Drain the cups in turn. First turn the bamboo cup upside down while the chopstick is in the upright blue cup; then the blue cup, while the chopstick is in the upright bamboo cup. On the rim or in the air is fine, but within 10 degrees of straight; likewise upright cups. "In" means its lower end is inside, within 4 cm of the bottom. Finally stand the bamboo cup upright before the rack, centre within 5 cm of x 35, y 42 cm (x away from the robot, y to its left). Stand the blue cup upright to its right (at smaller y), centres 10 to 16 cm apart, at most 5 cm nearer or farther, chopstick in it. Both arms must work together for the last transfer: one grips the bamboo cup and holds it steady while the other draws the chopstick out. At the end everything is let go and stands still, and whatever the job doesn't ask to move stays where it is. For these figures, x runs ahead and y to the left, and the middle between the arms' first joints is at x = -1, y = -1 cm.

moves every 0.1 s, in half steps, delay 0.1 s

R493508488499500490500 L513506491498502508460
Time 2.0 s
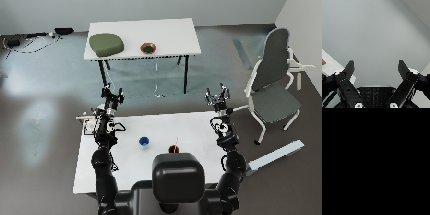C557 R582733445475463590574433493087e599752322 L431737447514472595435425488088e425743323

R485516475499500482500 L525512479495504514460
R471538446500498460500 L547528454492510532461
R456558423499496440500 L568540434489516547480
R451570407502494428500 L578546420489520555492
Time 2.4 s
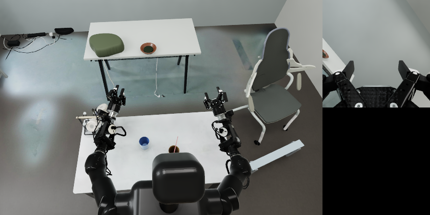C557 R575740436464472589552415494087e606752315 L443742439527482595453412496038e415743317

R447572399506492424500 L585548415491524562500
R446574397512488423500 L589548413497528564500
R446574397514482423500 L587546413501530562500
R445574399518480425500 L589546415505534562500
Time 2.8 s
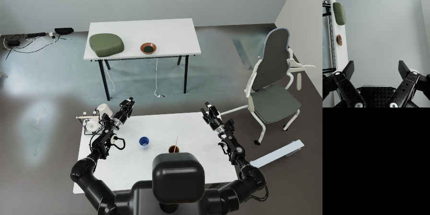C557 R562754415445491583498401487087e617747303 L462754421549504587499400505037e404738310

R445572399524478425500 L593540417509538563500
R445572399528474427500 L593538417513540561500
R445570399532470430500 L595536417517542559500
R445570399536468430500 L595538417519546557500
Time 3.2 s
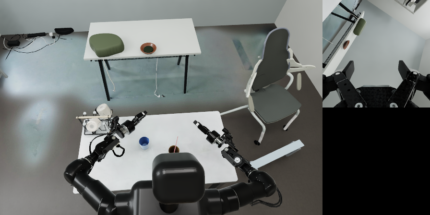C557 R549768393430508571451422461087e622741297 L482765403566525571544411490037e402731309

R445568399538464434500 L599536417521550555500
R445568401541462438500 L599536419525552553500
R445566403543460438500 L605536416527556550500
R451558413541460448500 L601536417526556545500
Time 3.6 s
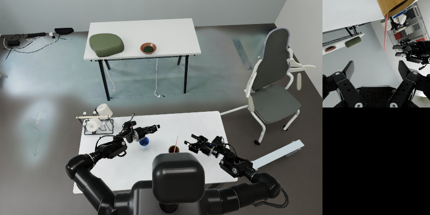C557 R535783371420526554440469427087e624737295 L500775385575544550565439455037e406726315

R456546425538462458500e498506500 L596534421526556543500
R469534448528474471500 L577526438522546531500
R476522463517482483500 L563518451517536521500
R487514481508490492500 L536512470509520513500
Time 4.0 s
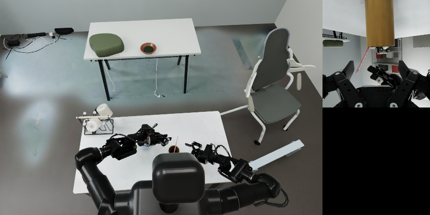C557 R528791358417535544453500412087e624738295 L516782372576557533558464427037e413723322

R494504494 L519502485506510506500
L506502494
L504500496
hold
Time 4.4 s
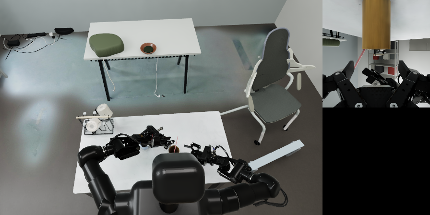C557 R527792358417535543454501411087e623739295 L518782371576558531556468424037e416723324

hold
R488514505 L514512503
R477528511 L526524509
R457546520 L543536514
R442560527 L555544517
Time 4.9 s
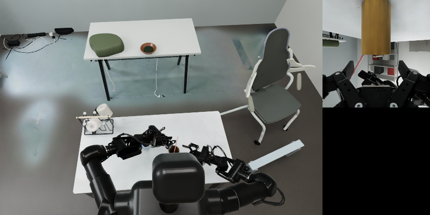C557 R523798360417535543455501411087e620744298 L522786373575558531556468424037e420725326

R447548523 L547534511
R459534518 L532522504
R477518511 L514510503
R490508503 L506504498
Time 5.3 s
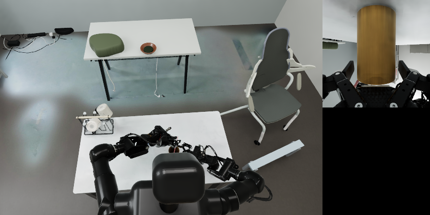C557 R515805363416535542455500411087e614752303 L529791375575558531556468423037e427729329

R498502504500500498460e499492514 L502500500498500498463
R498502502500500498460e499488514 L500500500498500498463
R500498504502500500460 L500502500500500500478
R502498504500500500460
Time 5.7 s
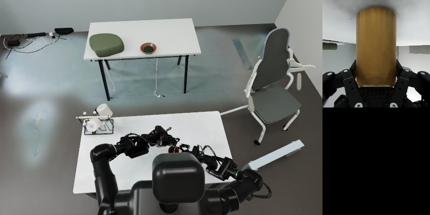C557 R514806363416535542455501411071e614752304 L529791375576558530556468423005e427729329

R502498504500502500460
R500498504500502500460
R502498502 L500484500
L500468502502498498496
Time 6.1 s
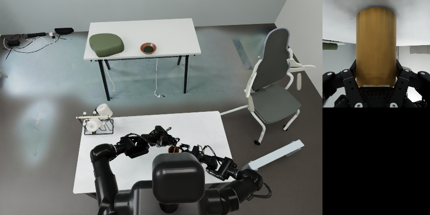C557 R514806363417535542455501411071e614752305 L529791375575558530556467424005e427728329

Re499490510 L500424508508498496496
Re499490512 L495392512510498497496
L485370513516496495496
L473364513520494493496
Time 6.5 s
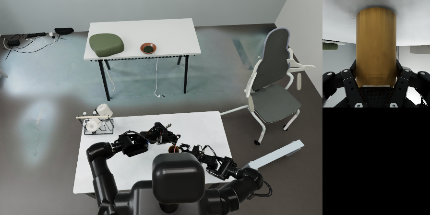C557 R514806364417535543455501411071e614751305 L529772376577554535556470423005e422721327

L441390513524492493496
L415420515526490495496
L383460518526488497496
R500498500 L367484519528486496496
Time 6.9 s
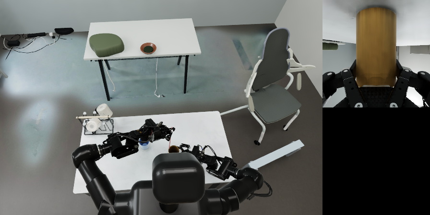C557 R514806364417535543455501411071e614750306 L514754378577542548559483421005e409715318

R498476500 L355512518524486495496
R498454502 L355522516522488497496
R492436508502502502490 L369528515518488499496
R485432509502504500490 L387526512516488499496
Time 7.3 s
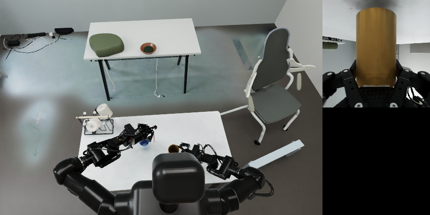C557 R514799364417535543454500411071e615748306 L488756381575530560564495423005e396715303

R488454505 L417520508512490499496
R492476504 L444516505508494498496
R498494502 L472508502
R500496502 L488504501
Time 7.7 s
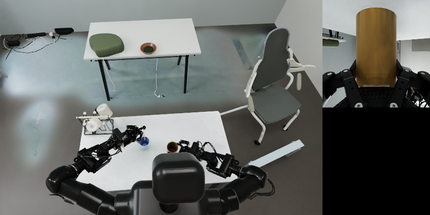C557 R512792365417535544453501412071e616745306 L476759382572525564567499425005e393716296

hold
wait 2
R500496500490506507490 L498514500
R500492500479512517490 L498532500
R498486498458518536490 L500572500
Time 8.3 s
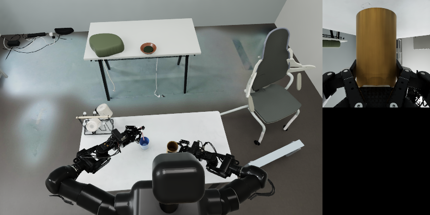C557 R512791365418534546449491414071e617746305 L475762382572525565567500425005e393718297

R496480496439524553490 L502600500
R498480498427526562490 L504602496
R496478496420526568490 L504588496
R496476496418522570490 L502556498
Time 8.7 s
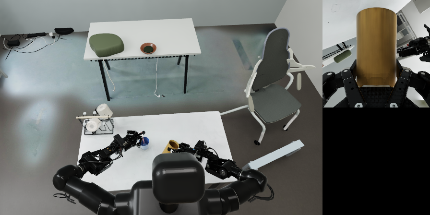C557 R513785367415520548454429446071e616750301 L475780382572525565567500426005e395726301

R494474494418516572490 L504532498
R494472498420512572490 L504510500
R494472498420510574490 L502504498
R494470498420504576490
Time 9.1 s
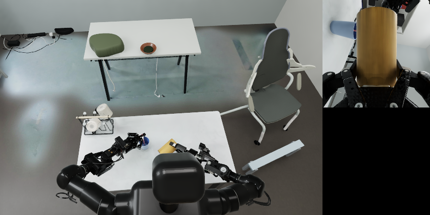C557 R513780367414502550500400505071e614756297 L475784382572525565567500426005e396729302

R494470496422500578490
R494468500424496580490
R494468498424492580490
R494466498428488578490
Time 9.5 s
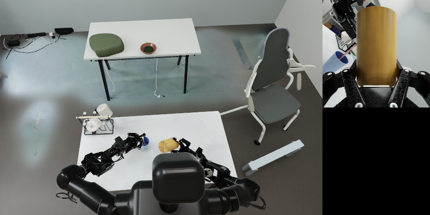C557 R512774368418482554552437558071e611762294 L475784382572525565567500426005e396729302

R490466495432484578490e478524499
R492474498446484563490e480520503 Le496510492
R492480496463486548490 Le496510492
R494490496481492525490
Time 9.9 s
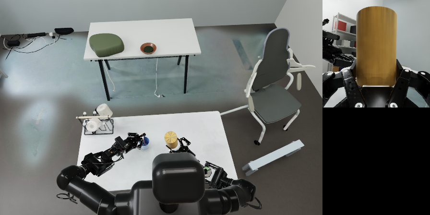C557 R511768367425466556561495579071e608765295 L475784382572525565567500426005e396730301

R494494496493496510490
R496496498 L502496502
R496498498 L502498502
L500500502
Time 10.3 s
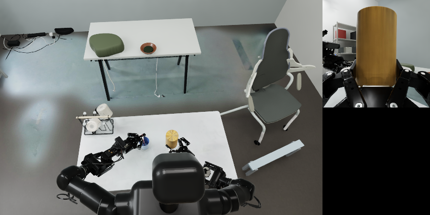C557 R510767367425465556560499580071e607765295 L475784382572525565567500426005e396730301

hold
R498498498
hold
hold
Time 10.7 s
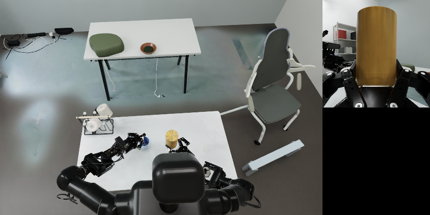C557 R510767367425465556560500580071e607766295 L475784382572525565567499426005e396731301

R494506496509502488490
R490512495517506479490
R482524495534512456490
R474534491552516437490
R472536490564516427490
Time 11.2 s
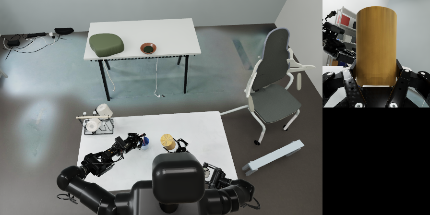C557 R506773365419476553558459570071e607766294 L475784382572525565567500426005e396731301

R468540490570512422490
R468538492574508424490 L500498500
R468536490576502424490 L500496500
R468534492578498426490 L500470502498500500496
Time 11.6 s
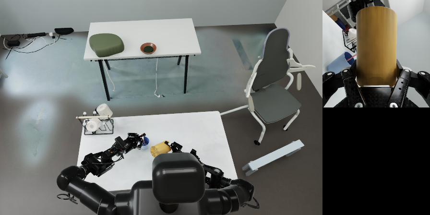C557 R499782363414498551518406527071e606766297 L475784382572525565567499426005e396729301

R470532494580494428490 L500444506496500500496
R472532494580488428490 L497402514494500500496
R472532496582484428490 L497378518490502499496
R474530501584480432490 L507370514486502499496
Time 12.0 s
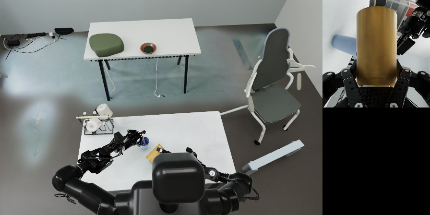C557 R493790361414517548465412467071e605762306 L476768383573530562566493425005e394722299

R474528501584476434490 L520380507482502501496
R478530501579472438490 L549404483482504501496
R482532501577470442490 L568426464484502501496
R488538503563474453490 L574476458482502499496
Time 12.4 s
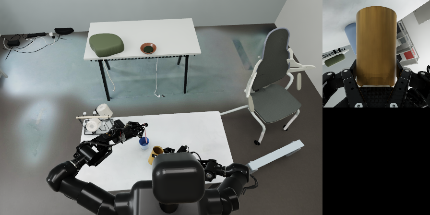C557 R488797359416530544448471420071e602757315 L484750380573540556566480428005e394713300

R490540501548478463490 L572514464482500497496
R496536502529486478490 L552574471480500499496
R498530502513492491490 L533612476480502501496
R498518500504498496490 L515632479482500501496
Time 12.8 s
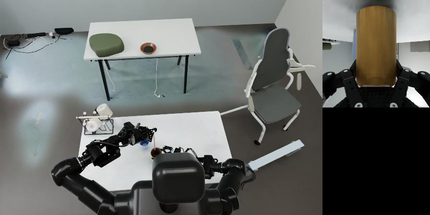C557 R487805359417536543454500411071e598755320 L494762375573546550566471431005e397717305

R498504498 L509630478488498499496e511568515
R498500498502500502517 L505612478492498500496e510562507
R500500498500498502517 L503594478494500500496
R500500500500500500515 L503556486
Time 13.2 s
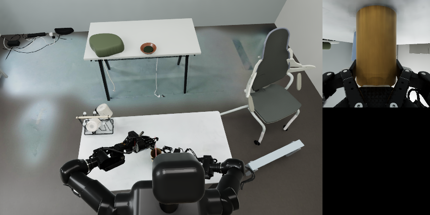C557 R486806359416535542455500411084e598756320 L495784371573548549567468432005e399726307

R502500500 L502530492
L500510498498500498540
L500506498498500498540
R514482495498500500500 L496500498500498500540
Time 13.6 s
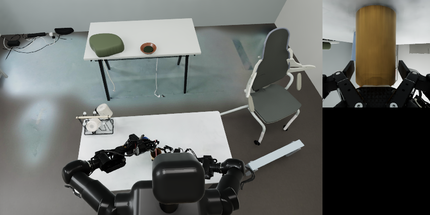C557 R486806359417535543454501411087e599754320 L496788370573549548566467433034e400729307

R525464489494500498500 L494496496500500500540
R537438490478506491500 L475486487504500500540
R542422492463510484500 L455480482508500502527
R529416512455514478500 L422504494520500503511
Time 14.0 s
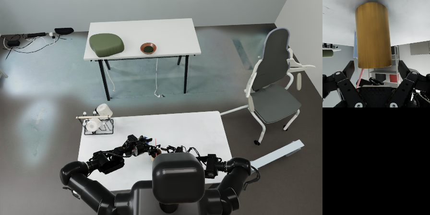C557 R493796356421548538451487414087e603746321 L492785368573547549566469431085e397728304

R518422531453518471500 L401526511532500504500
R506422544461520476500 L393560518532498510500
R501426554467526482500 L399572523531496512500
R497446548479522489460 L423564516524496509500
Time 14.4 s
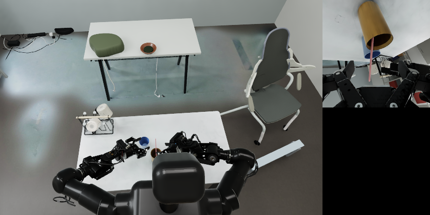C557 R497785364439574529433470432087e601734328 L472792372572536559566492425087e394729297

R498462536488516493460 L450552505516498507500
R499482518494508498461e487454513 L476528501510498503500
R498490508502502500481e496456508 L490516499
R504496506502500498493 L498506500
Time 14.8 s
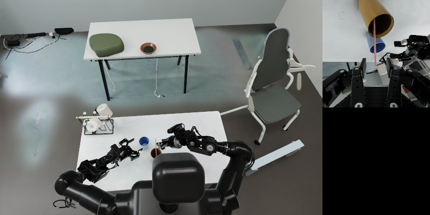C557 R497780368442576529427468439037e597727332 L465799373570534563567499426087e394733296

hold
hold
hold
hold
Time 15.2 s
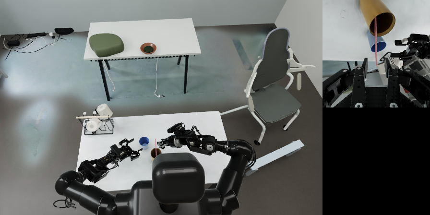C557 R497780369442576529428468439037e597725332 L465799373570534563567499426087e395734297

L510512509
L519526517
L536546530
L550560541
L548552533
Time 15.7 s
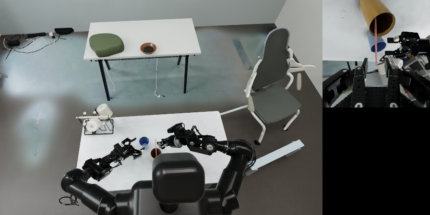C557 R497780368442577529428469439037e597725332 L471808379569534563567500426087e399740301

L539538522
L519520513e518530501
L512506505e506520492
L500506500500498500460
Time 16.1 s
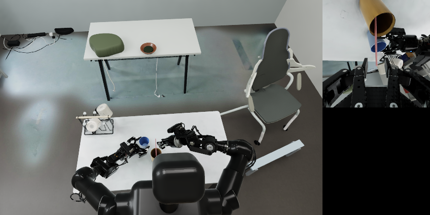C557 R497780369442577529428469439037e597725332 L476812382570533563567500426087e405747304

L500504500500500502460
L500500502500500500460
L500498502500500500460
L500490504500498500460
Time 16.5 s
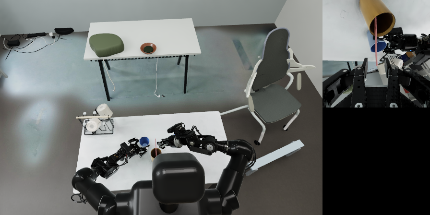C557 R497780369442577529428469439037e597725332 L476813382570534563567500426066e405748304

L500480502498498498460
L494456502483486473490
L490438503469472452490e476498465
L484444495456466431490
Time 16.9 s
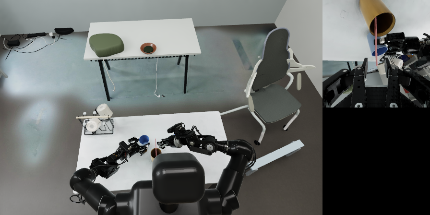C557 R497780369442577529428469439037e597725332 L476805383569528567573478435065e403748300

L480452491449464415490
L475460489447468411490
L475458487449472409490
L471460488449476405490
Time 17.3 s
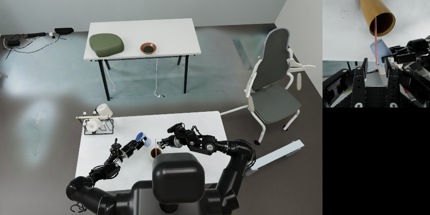C557 R497780369442577529428469439037e597725332 L472793382564511576547416473065e400751291

L473460488451478403490
L472458490455482401490
L477456489459488400490
L472458492462490398490e519540445
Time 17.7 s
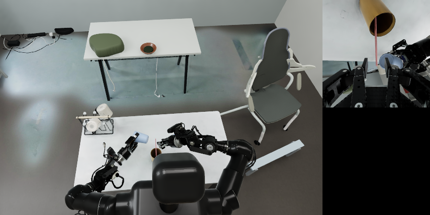C557 R497780369442577529428469439037e597725332 L466783381554494584476403508066e401756282

L472456492464494396490e525544441
L475462489468498394490
L474460491472502392490
L476458495479504403490
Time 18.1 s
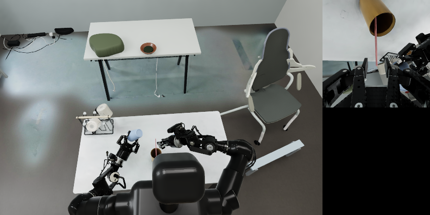C557 R497780369442577529428469439037e597725332 L460773380540476589415455526066e405762274

L478460495487506413490e517516487
L486472497493506442490e515514491
L494484498496504468490
L498492500499502484490
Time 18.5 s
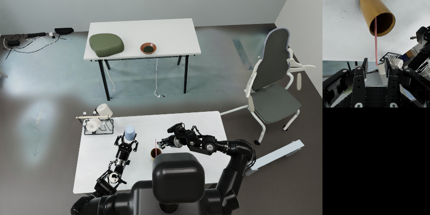C557 R497780369442577529428469439037e597725332 L456767380530467590405499531066e407764272

L500496498
hold
hold
hold
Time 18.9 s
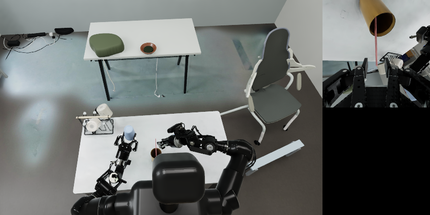C557 R497780369442577529428469439037e597725332 L456766379529466589405501531066e407764272

L498506496501496514490
L496512492502494528490
L487528481505486556490
L481540473510480581490
L476550467513480595490
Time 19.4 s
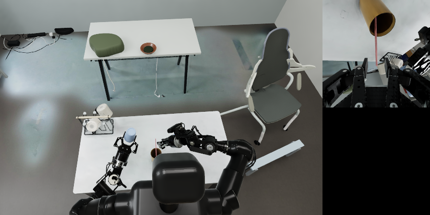C557 R497780369442577529428469439037e597725332 L456772376534474590411461522066e406763267

L474552465514482605490e499490444
L472550466518486607490e499488446
L472556464516490603490
L474550467520496605490
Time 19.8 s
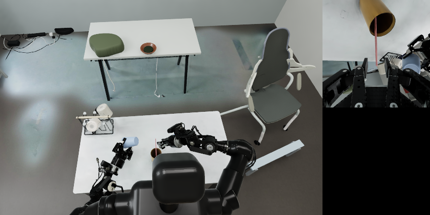C557 R497780369442577529428469439037e597725332 L452783369540492591466406506066e404760259

L474544469522500607490e479468479
L476546469522506607490e479466483
L474544471522508607490
L473544475524514605490
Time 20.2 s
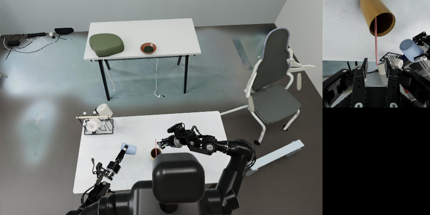C557 R497780369442577529428469439037e597725332 L446793363542510590546412488066e399753257

L477542475524520605490
L477542481524524601490
L483538487523528593490
L486544493520526575490
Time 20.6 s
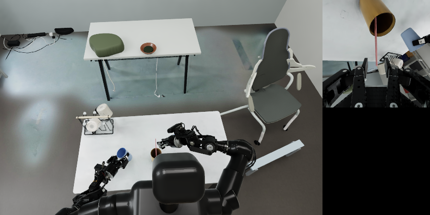C557 R497780369442577529428469439037e597725332 L442804358545528585588470464066e394746259

L490544497519522559490
L494538502510512535490
L500530504505504512490
L502516504
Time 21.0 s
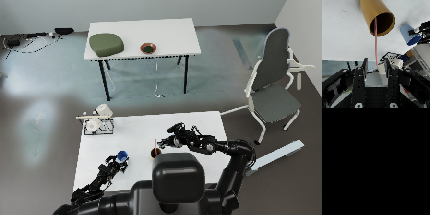C557 R497780369442577529428469439037e597725332 L441812357545534583588500453066e394746262

L502504502
L500500502500502500523
L502500502500502500523
L500496500500500500519
